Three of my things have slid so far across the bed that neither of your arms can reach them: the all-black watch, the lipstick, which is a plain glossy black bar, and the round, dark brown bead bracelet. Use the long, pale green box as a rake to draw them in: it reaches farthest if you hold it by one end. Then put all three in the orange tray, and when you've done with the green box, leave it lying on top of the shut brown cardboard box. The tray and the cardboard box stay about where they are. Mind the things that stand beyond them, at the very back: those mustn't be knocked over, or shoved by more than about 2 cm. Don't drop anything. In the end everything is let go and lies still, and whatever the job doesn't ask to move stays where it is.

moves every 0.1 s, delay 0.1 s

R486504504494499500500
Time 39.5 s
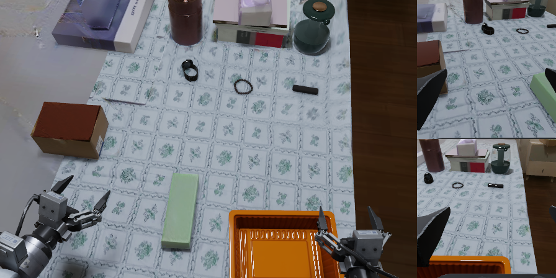C559 R571695323502523597600497498099e566678160 L434705343541528587591495459099e400674188

R472509508488498500500
R457506513486497500500e511522534
R451507515484497500500e509529547
R440509515481495500500
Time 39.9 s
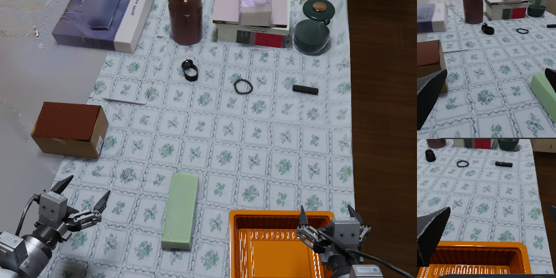C559 R557701326500545589600497501099e574684174 L434705343541528587591495459099e400674188

R436511515479496500500
R433529505471495494500e611479675
R427544497465495491500e558480680
R427552491462495487500e510485667
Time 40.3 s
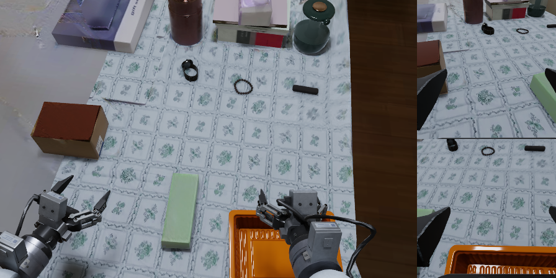C559 R535701334492559581600509503099e594686211 L434705343541528587591495459099e400674188

R427552488462495486500e490474660
R426546487468496487500e495418688
R434544486473499487500e479400671
R449546485481504487500e457421625
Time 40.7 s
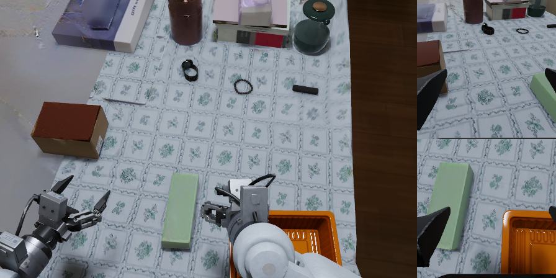C559 R508714330489583555599509506099e595677253 L434705343541528587591495459099e400674188

R459543490490507489500e442455574
R462538488496507494500
R465534485499507497500
R469530485499506499500e458503510
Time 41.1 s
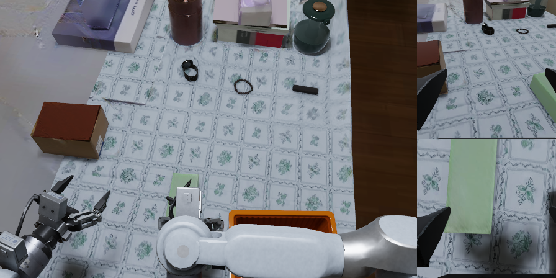C559 R489730325502590543600500495099e577660285 L434705343541528587591495459099e400674188

R473526487499506499500
R487514495500504499500
R497506497
R502502501
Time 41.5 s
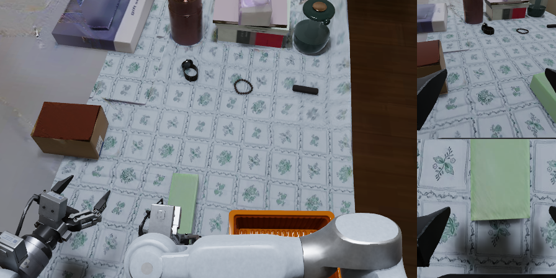C559 R479737320505591542599500489099e565662287 L434705343541528587591495459099e400674188

hold
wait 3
R501507500
R501513500
R500517499
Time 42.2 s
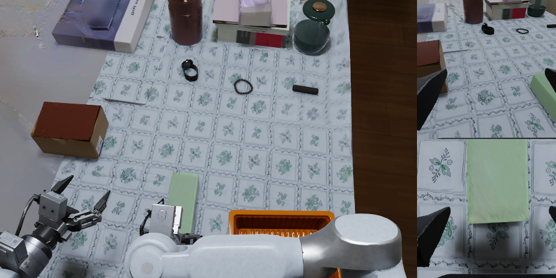C559 R480739321506590542599499489099e565662287 L434705343541528587591495459099e400674188

R500516499e498496503
R500513499e498493505
R500508502
R499507501
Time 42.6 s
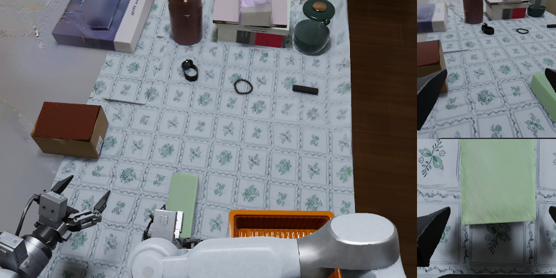C559 R480745321506590542599499488099e564662287 L434705343541528587591495459099e400674188

R499507500
R498508499
R499508500500499500500e498496503
R499506500e498495504
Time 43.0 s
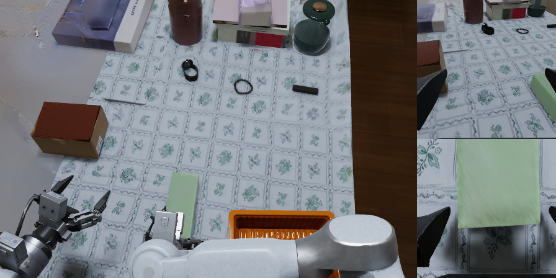C559 R480748321506591542599499489099e564663286 L434705343541528587591495459099e400674188

R499502501501499500495
R498500500500500500495
R498499500500500500495
R499499500500500501495
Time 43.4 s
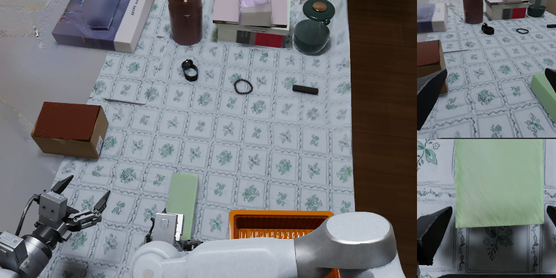C559 R480750320506590542599499489095e563662287 L434705343541528587591495459099e400674188

R499499501500500501495
R499499501500500500495
R499499501500500500495
R499499501500500500495
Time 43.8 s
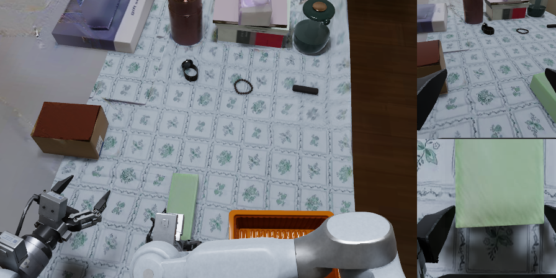C559 R480750320506590542599499489089e563662287 L434705343541528587591495459099e400674188

R499499500500499500495
R499499500500499500495
R499499501500500501495
R499499500500500501495
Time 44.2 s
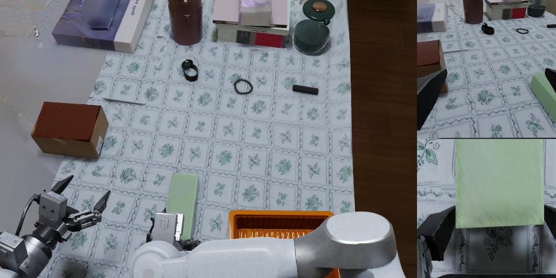C559 R480749321506590542599499489083e563662287 L434705343541528587591495459099e400674188

R499499500500500500495
R499499500500500500495
R499499500500500500495
R499499500500500500495
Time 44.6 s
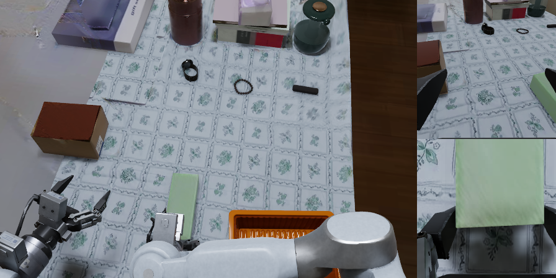C559 R480749321506590542599499489077e563662287 L434705343541528587591495459099e400674188

R499499500500500500495
R499500501500500500495
R500500501500500500495
R500500501500500500495
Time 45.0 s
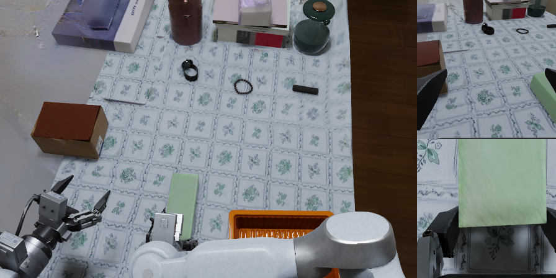C559 R480749320506590542599499489072e563662287 L434705343541528587591495459099e400674188

R500500501500500500495
R500500501500500500495
R500500501500500500509
hold
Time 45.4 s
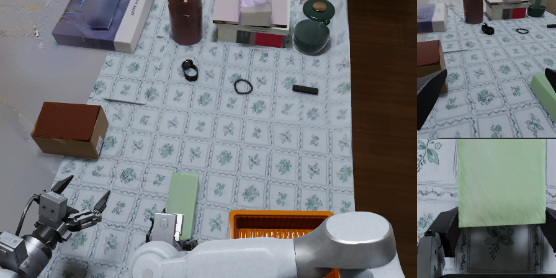C559 R480749320506590542599499489070e563662287 L434705343541528587591495459099e400674188

hold
hold
R502490504504499500500
R504481507507497500500
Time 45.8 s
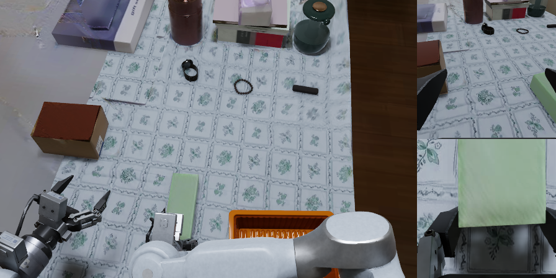C559 R480749321506590543599499489070e563661288 L434705343541528587591495459099e400674188

R506471509510495500500
R506465512513495500500
R505464515514495500500
R505466516513494500500
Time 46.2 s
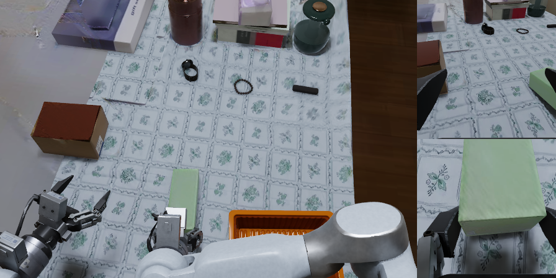C559 R483737326504582557600499495071e567656290 L434705343541528587591495459099e400674188

R506468520513494500500
R505469523513495500500
R504471525513495501500e514493500
R503473527513495501500e516497498
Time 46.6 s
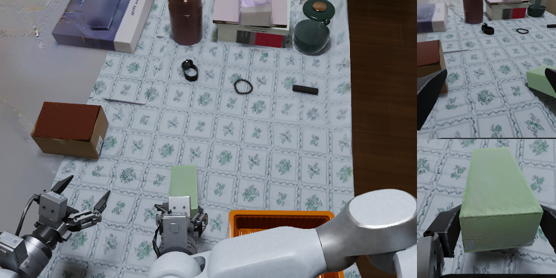C559 R485724335499569572600498502071e571650293 L434705343541528587591495459099e400674188

R503480523510496501500
R500483519509496501500
R500490511505498500500
R499497502e503504497
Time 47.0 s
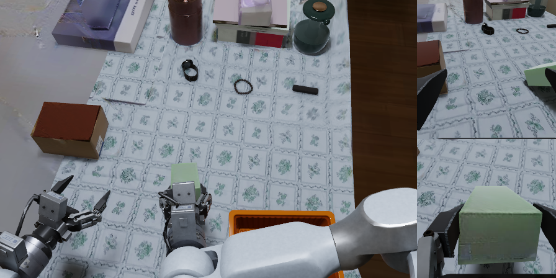C559 R487717344495558581600498507071e576648292 L434705343541528587591495459099e400674188

Re503506497
hold
hold
hold
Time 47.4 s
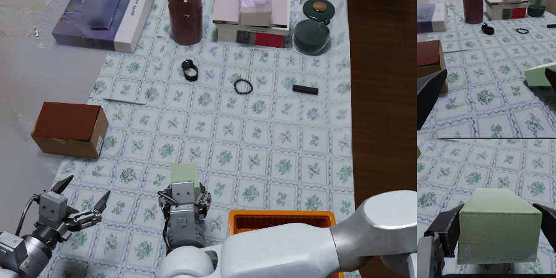C559 R486716345495558581600498508071e576649292 L434705343541528587591495459099e400674188

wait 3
R500500500500499500490
hold
R500500500500500501460
R500501500500500500460
R500501500500500500460
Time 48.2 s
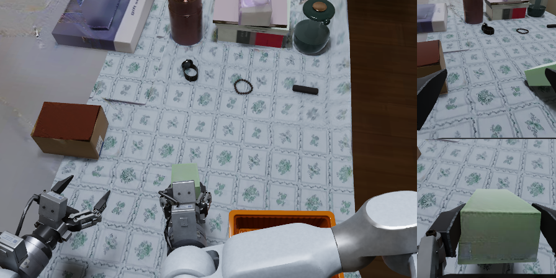C559 R487716345495558581600498508069e577649291 L434705343541528587591495459099e400674188

R501489501
R503477503
R516473516500501501490
R528477527e531490493
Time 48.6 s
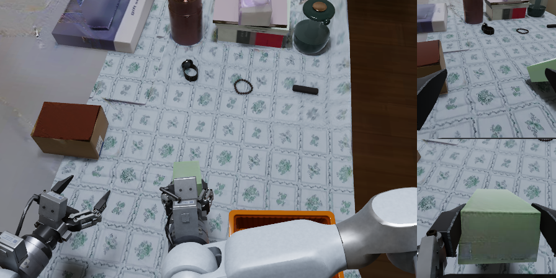C559 R489710346495559581600499508068e581646291 L434705343541528587591495459099e400674188

R542485538499503500490e539491488
R546491541499504501490
R550493545499504500490
R552494546499504500490
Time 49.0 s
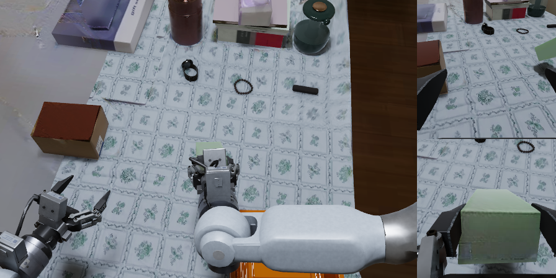C559 R506707359497560580600499504068e594642287 L434705343541528587591495459099e400674188

R551492547499504500490
R552493546499504500490e525493485
R552492547500504500490e522496485
R553494546499504501490
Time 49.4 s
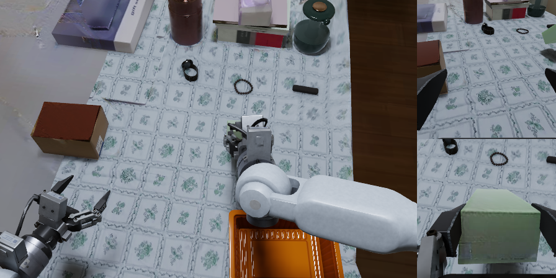C559 R526705377501562578600498500068e605636282 L434705343541528587591495459099e400674188

R553494546498504500490
R555491548499504500490
R553491548500504500490e506497496
R555493547499505500490e502500498
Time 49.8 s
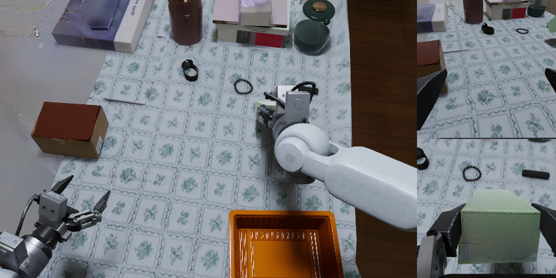C559 R547703394503564577600498497068e609633279 L434705343541528587591495459099e400674188

R554494546499505501490
R555493546499505500490
R547494548499504500490
R540496549500503500490
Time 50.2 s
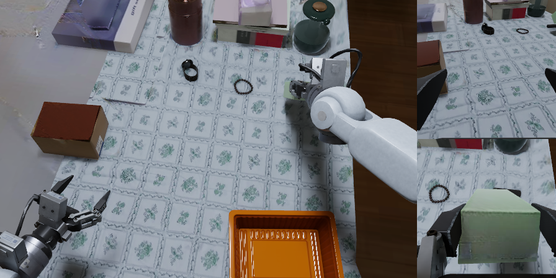C559 R571702414507567574600499492068e606632282 L434705343541528587591495459099e400674188

R528504549
R519510548
R510517534
R510519523
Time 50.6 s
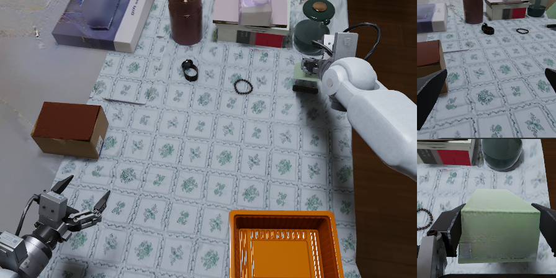C559 R577705430507566574600499491068e596632289 L434705343541528587591495459099e400674188

R509522506
R505520495
R499513481
R496507472
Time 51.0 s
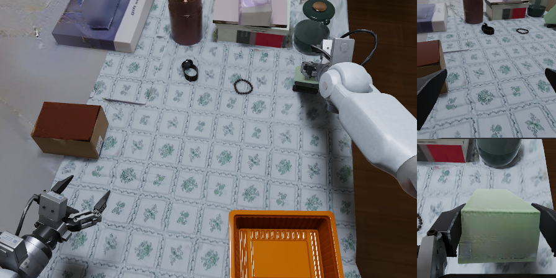C559 R579713431509566574599498489068e591635291 L434705343541528587591495459099e400674188

R492502465
R487500463e533510475
R486499461e530511474
R486499460
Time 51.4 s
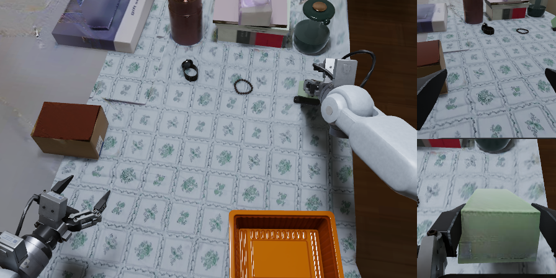C559 R579714417511566574599497489068e604637281 L434705343541528587591495459099e400674188

R488499460
R489499460
R489499459
R489499459e519508475
